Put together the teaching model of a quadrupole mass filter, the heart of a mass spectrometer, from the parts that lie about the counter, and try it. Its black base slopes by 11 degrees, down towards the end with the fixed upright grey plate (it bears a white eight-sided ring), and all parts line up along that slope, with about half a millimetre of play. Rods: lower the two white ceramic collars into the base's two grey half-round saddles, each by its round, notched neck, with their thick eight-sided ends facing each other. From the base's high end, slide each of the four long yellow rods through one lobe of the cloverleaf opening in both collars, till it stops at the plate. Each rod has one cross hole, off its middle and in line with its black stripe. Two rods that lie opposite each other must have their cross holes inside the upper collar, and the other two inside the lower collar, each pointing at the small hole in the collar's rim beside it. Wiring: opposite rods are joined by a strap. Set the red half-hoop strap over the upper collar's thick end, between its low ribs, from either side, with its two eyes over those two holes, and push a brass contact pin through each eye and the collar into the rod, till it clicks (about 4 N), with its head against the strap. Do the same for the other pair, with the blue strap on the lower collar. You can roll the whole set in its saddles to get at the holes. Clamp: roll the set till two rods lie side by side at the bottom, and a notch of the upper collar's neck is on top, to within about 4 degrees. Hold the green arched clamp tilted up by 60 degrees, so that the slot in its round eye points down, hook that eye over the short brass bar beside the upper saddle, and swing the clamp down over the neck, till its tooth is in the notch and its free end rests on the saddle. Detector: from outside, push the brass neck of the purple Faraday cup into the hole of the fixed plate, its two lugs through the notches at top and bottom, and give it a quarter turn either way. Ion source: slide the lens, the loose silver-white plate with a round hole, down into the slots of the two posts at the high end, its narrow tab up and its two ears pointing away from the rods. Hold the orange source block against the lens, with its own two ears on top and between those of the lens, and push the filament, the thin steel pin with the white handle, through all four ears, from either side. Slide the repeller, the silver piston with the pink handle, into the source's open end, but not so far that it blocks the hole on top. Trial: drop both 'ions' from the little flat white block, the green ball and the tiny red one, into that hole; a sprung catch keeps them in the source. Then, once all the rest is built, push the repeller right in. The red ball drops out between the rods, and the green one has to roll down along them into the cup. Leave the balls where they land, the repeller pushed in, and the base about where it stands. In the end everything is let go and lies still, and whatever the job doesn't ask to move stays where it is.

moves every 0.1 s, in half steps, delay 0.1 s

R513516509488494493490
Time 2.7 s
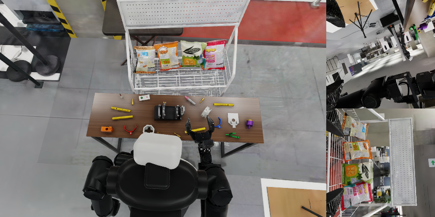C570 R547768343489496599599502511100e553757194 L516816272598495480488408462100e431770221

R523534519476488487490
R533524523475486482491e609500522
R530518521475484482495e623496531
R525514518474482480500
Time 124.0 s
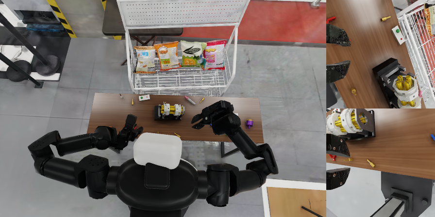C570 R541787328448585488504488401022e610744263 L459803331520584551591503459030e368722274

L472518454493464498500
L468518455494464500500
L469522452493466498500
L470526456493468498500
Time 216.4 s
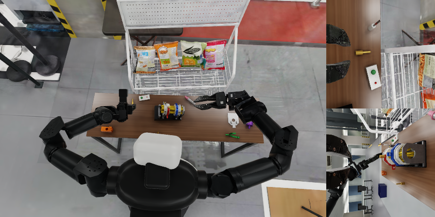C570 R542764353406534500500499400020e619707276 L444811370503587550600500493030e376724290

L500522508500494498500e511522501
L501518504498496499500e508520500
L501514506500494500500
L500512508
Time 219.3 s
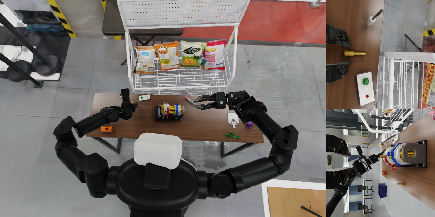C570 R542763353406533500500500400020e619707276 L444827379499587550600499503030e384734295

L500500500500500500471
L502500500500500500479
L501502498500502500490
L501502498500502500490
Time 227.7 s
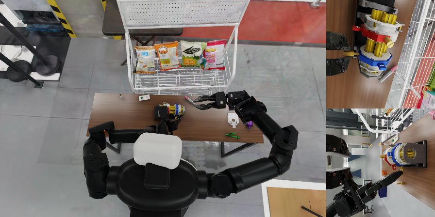C570 R542763353406533500500500400020e619707276 L519808344530582549594465501012e414755299

L501500510e497488513
L499500511
L500500508
L500500508
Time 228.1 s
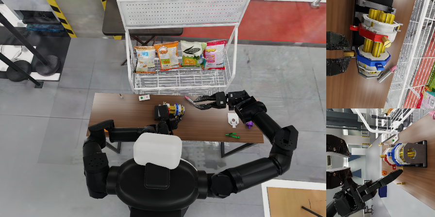C570 R542763353406533500500500400020e619707276 L519808346530582548594465501012e415753301

L500500508
L500500506
L500500506
L500500506
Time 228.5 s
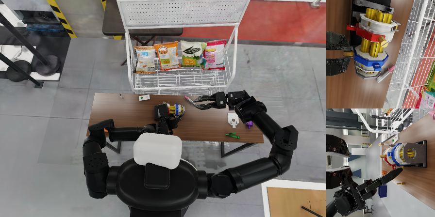C570 R542763353406533500500500400020e619707276 L519808347530582549594465501012e415753301

L499500504
L499500504
L499500504e498492507
L500500500
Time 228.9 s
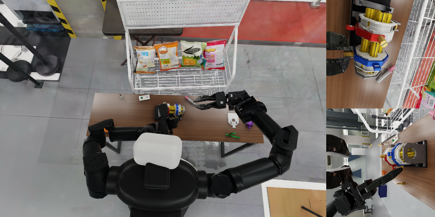C570 R542763353406533500500500400020e619707276 L519808347530582548594465501012e415753301

hold
hold
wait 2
L500500500500500500514
L500500500500500500510
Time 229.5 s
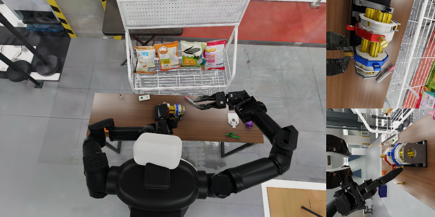C570 R542763353406533500500500400020e619707276 L519808347530582549594465501012e415752302

L500500500500500500508
hold
hold
hold
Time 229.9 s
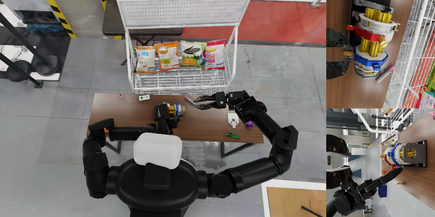C570 R542763353406533500500500400020e619707276 L519808347530582549594465501020e414752302

R484510487488504511509 L490476486
R471518474476506520509 L482450471
R477522473483502513507 L489460480
R480520478484502510500 L482462484
R478516479480506518500 L465452482
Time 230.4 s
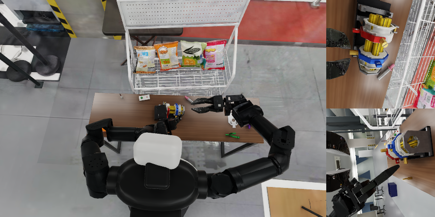C570 R538765350403524500497489401028e619710276 L517801343530582549594465501020e411751302

R478522477479504516500 L469450483
R482522478481502513500 L457464503
R481516480481504515500 L442474515
R482520478479504516500 L436474523e437454497
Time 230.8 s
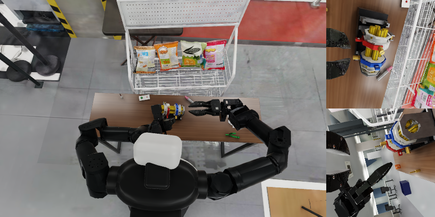C570 R534768347401513501496475403029e618713277 L509794341530582548594465501020e404747301

R482518478480504518500 L437480526e438452493
R480516478480504518500 L434486531
R482518480479504516500 L432490534
R482518480479504516500 L435490535
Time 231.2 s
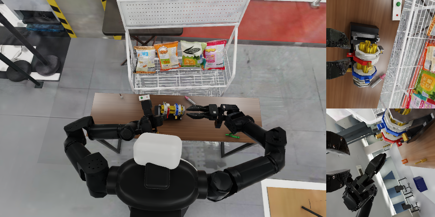C570 R531771343400501504496461408029e617716277 L496791346530582548594465501020e392738299

R482518480480506518500 L433492538
R482518480480504518500 L433492538
R482518478478504518500 L431490538
R482518480476506519500 L429488537
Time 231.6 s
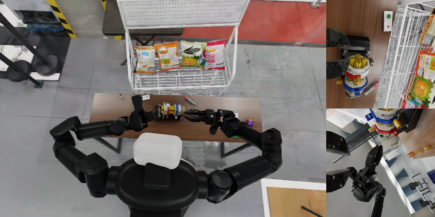C570 R528773340401490508498448414029e616721278 L484789352531582548594465500020e382731294

R487516481481504515500 L445490528
R484516479480504518500 L473494515
R481518480474506521500 L495500503
R477524475469506524500
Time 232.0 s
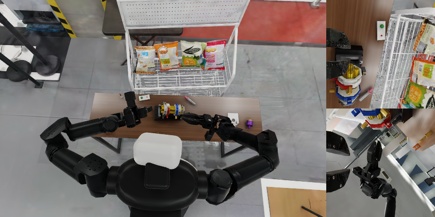C570 R525776338403479515502436423029e614725278 L476788356530582549594465501020e377726291

R479522474469506524500
R479522474469506524500
R480520476471506526500
R478522477471506526500
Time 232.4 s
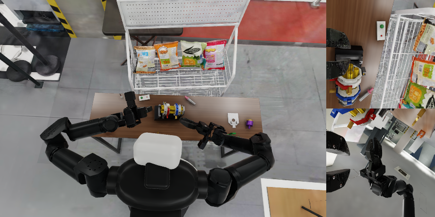C570 R521779334409466525511423438029e612732277 L476788356530582549594465501020e377726291

R480522478469508524500
R482522478469508524500
R480520476471506524500
R486512485483502515500
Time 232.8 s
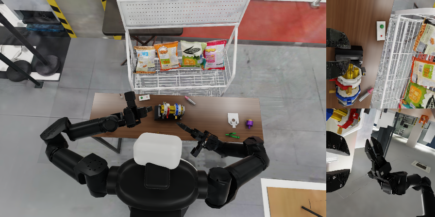C570 R518784330418458539523414454029e608738276 L476788357530582549594465501020e377726291

R489510488485502514500
R492512492481506515500
R488516485481504513500e492526477
R493508489490502509500e498520478
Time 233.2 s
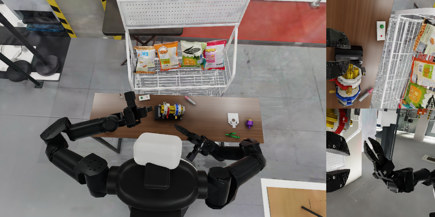C570 R516786328424455546531412464029e606742275 L476788357530582549594465501020e377726291

R494506493492502508500
R495508495488504509500
R494512491486504510500
R493510489486504512500
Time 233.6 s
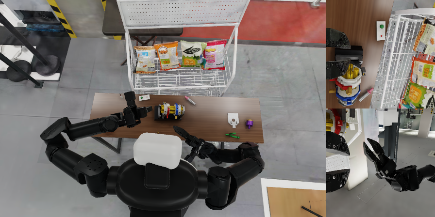C570 R515787327428454551536411470029e605746272 L476788357530582549594465501020e377726291

R492508492488502511500
R494504493495500505500e498512482
Re502508483
R505506503
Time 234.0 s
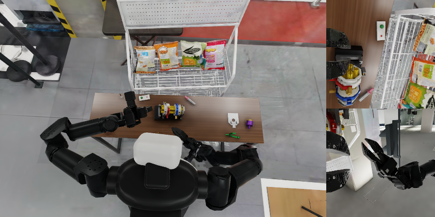C570 R513788325431452554541412475029e604748271 L476788357530582549594465501020e377726291

R502506501
R502504500
R500504500
R500504500
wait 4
R494510493486504510500
R488518486474506521500
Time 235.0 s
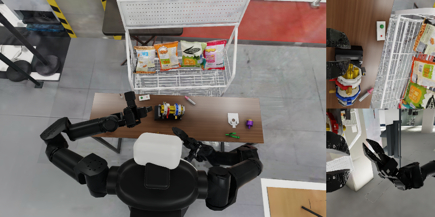C570 R513789326432453556541412476029e604749269 L476788357530582549594465501020e377726291

R480520478471506526500
R481518480471508526500
R483518482471508526500e482532463
R481518480470506526500e481532459
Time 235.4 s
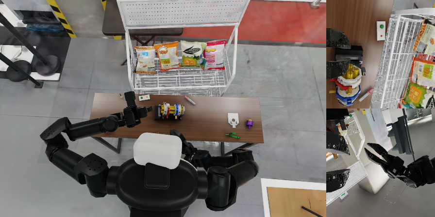C570 R510793323443455569554417490029e600754267 L476788357530582549594465501020e377726291

R483520484470508526500
R483520484471508524500
R481520482471508526500
R481520482471508526500e477526465
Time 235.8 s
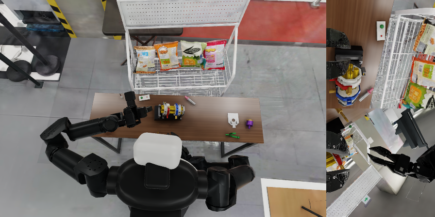C570 R507797319454462580568427504029e596760260 L476788357530582549594465501020e377726291

R481520482471508526500e478524460
R486526485469510524500
R482526484471508526500
R479524483471508526500
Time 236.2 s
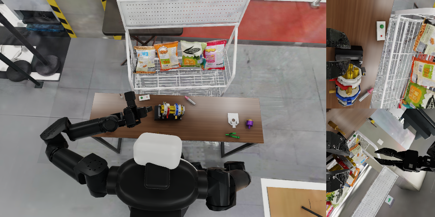C570 R503802316466472590581442513029e591764254 L476788357530582549594465501020e377726291

R482528484471508524500
R482528484471508524500
R480528485471508526500
R480532485471508526500
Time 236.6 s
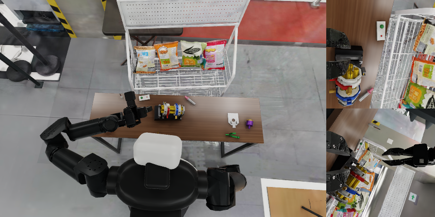C570 R499808313475486596590461518029e586768251 L476788357530582549594465501020e377726291

R478536487471508524500
R477536489471508524500
R478536495473506523500
R481534499476506520500e475510508
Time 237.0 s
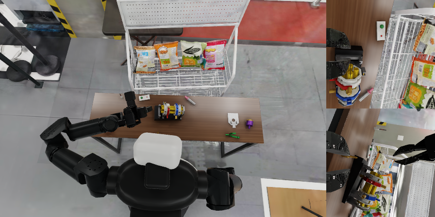C570 R495815311481503598596482519029e580771248 L476788357530582549594465501020e377726291

R488528501483506515500e479508514
R487518507490502509500
R495516512491502506500
R498510515493502506500
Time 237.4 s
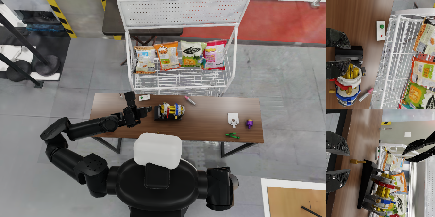C570 R492821312483514598598495517029e576772249 L476788357530582549594465501020e377726291

R498508515495502505500
R497508513
R497508513497502503500e492502518
R497508513495502503500e495500520
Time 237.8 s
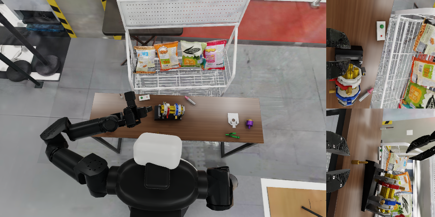C570 R491822314484516597599498517029e575773249 L476788357530582549594465501020e377726291

R497504511
R497502505
hold
hold
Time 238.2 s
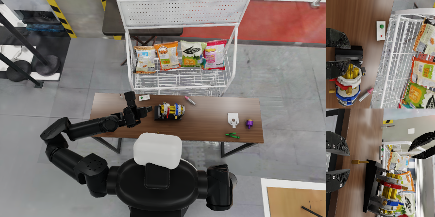C570 R491823315484517597599499516029e574773252 L476788357530582549594465501020e377726291

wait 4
R498506517499498502500
R493508531
R496504534
R497502528
R500504525
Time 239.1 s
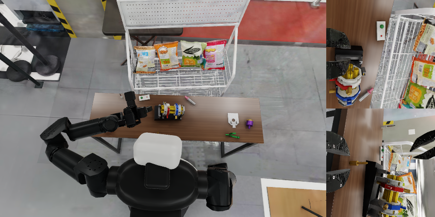C570 R490824320483518597599500517029e573773254 L476788357530582549594465501020e377726291

R500502523e497498521
R499502519e497498519
R497500511
R498502509
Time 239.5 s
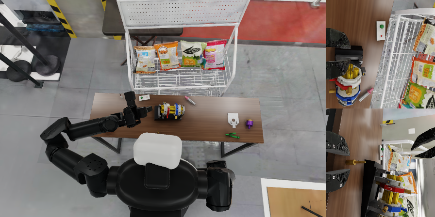C570 R489825324483518597599500517029e572773257 L476788357530582549594465501020e377726291

R499502513
R498502517
R501500512500500500471
R501498504500498500471
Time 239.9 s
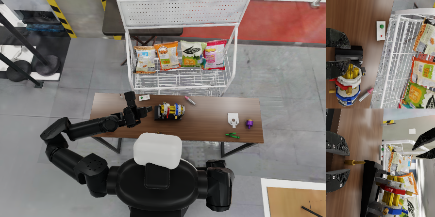C570 R489826326483518597599500517025e571773258 L476788357530582549594465501020e377726291

R502498501500500500479
R500498500500500500489
R500498498500500500489
R500498498500500500489
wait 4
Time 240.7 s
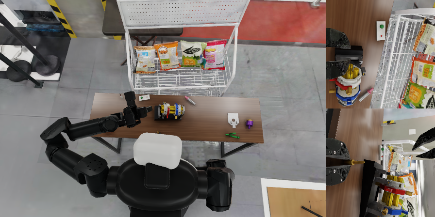C570 R489826327483518597598500518011e572773258 L476788357530582549594465501020e377726291

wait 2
R498470500501496498490
R499442502504492493490
R498420507509484485490
R498416509511476479490
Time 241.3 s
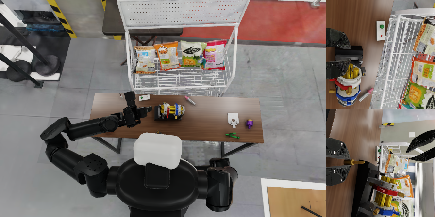C570 R489819327479517596597494522011e578770261 L476788357530582549594465501020e377726291

R501420512513474476490
R500424515514474476490
R500430516513474476490
R503434520513474476490e556446525
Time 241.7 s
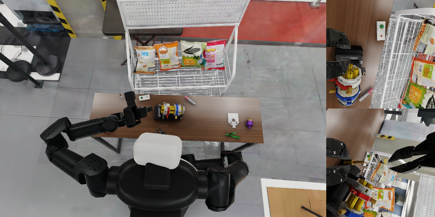C570 R490805329465515593589474538011e591760268 L476788357530582549594465501020e377726291

R506440525513474478490e553444522
R509442529514476476490
R510446532514476476490
R510450531513476476490
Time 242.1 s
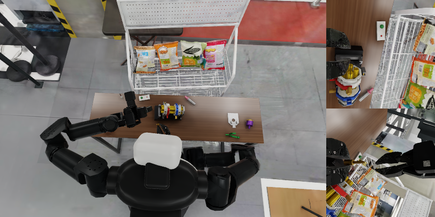C570 R491794333451514586574455550011e602749273 L476788357530582549594465501020e377726291

R515456535514476476490
R513458536514476476490
R516466539514476474490
R516466539514476474490
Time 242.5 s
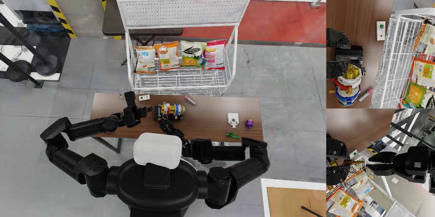C570 R494787340439517577555439557011e610737275 L476788357530582549594465501020e377726291

R520472545514476474490
R520476545514476476490
R522482548514476476490
R527490551514478474490
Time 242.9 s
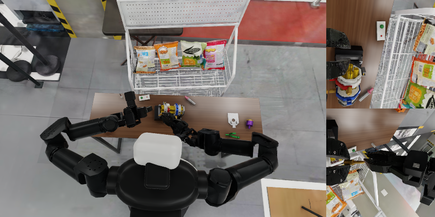C570 R496782347429523566531426559011e614726276 L476788357530582549594465501020e377726291

R528492555514478474490
R526494555514478474490
R529496557514478474490
R528498555514478474490
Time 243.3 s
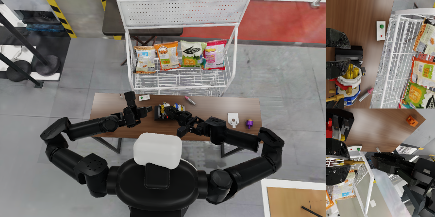C570 R501781356422533554503416555011e615720279 L476788357530582549594465501020e377726291

R529502557516478473490
R527504557516476473490
R529508557514478474490e480476542
R531510558514478474490
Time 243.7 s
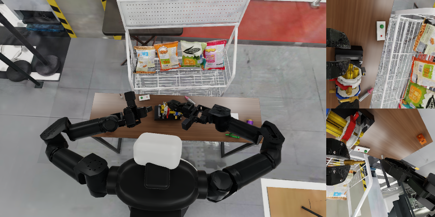C570 R505782364420541544481413546011e614716284 L476788357530582549594465501020e377726291

R530518554513476472490
R533522556513478472490
R532526554514478474490
R532528554512478474490
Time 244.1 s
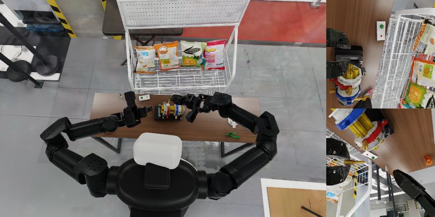C570 R509786372422552534457415532011e608713293 L476788357530582549594465501020e377726291

R532536552512478472490
R534540551513478472490
R531546542512480474490
R527544532511484479490
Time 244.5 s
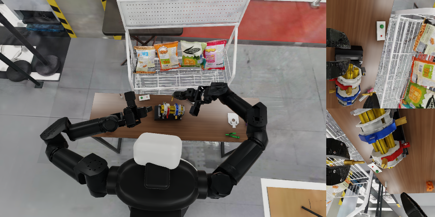C570 R514794380428564526437423515011e598712303 L476788357530582549594465501020e377726291

R520538524508488483490
R516532513505490488490
R511526503504492491490
R508524500504494491490
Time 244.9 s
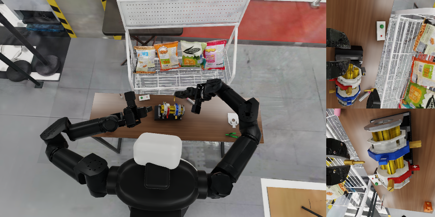C570 R517801383432570523429430504011e591712308 L476788357530582549594465501020e377726291

R504520499502496493490
R502516500503496495490
R504516501503496495490
R504516501503498495490
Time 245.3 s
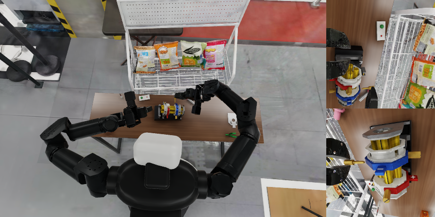C570 R518805382435573522425433500011e590712309 L476788357530582549594465501020e377726291

R504516501501498496490
R503514497
R502508500
R505502503
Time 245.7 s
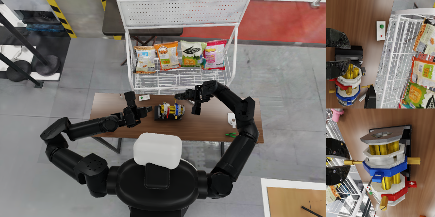C570 R518808382436574521424435498011e589713309 L476788357530582549594465501020e377726291

hold
hold
hold
hold
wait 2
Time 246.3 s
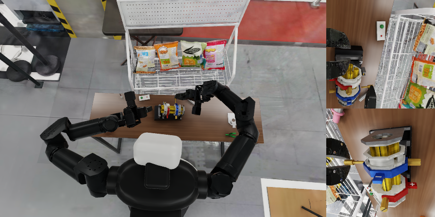C570 R518808382436574521424435498011e589713309 L476788357530582549594465501020e377726291

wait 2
R500500498
R500498494
R500498492
R498498492
R496498493
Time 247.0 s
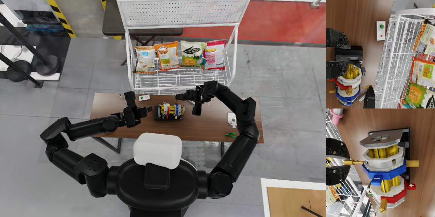C570 R519808381437574521424435499011e590713309 L476788357530582549594465501020e377726291

R497498495
R496496493
R498498490
R497498488
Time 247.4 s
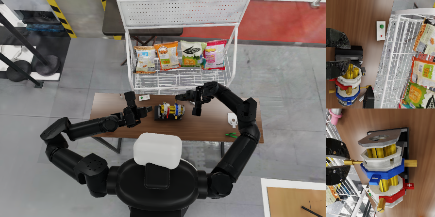C570 R519808381437574522424435499011e591713308 L476788357530582549594465501020e377726291

R497500488
R497500488
R499500488
R499500490
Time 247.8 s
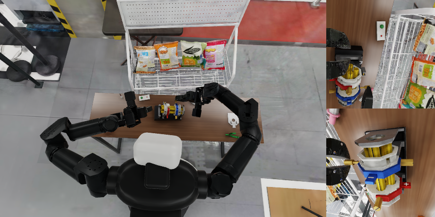C570 R519808379436574522424435498011e593713307 L476788357530582549594465501020e377726291

R499500490
R499502490
R500502492
R499502490
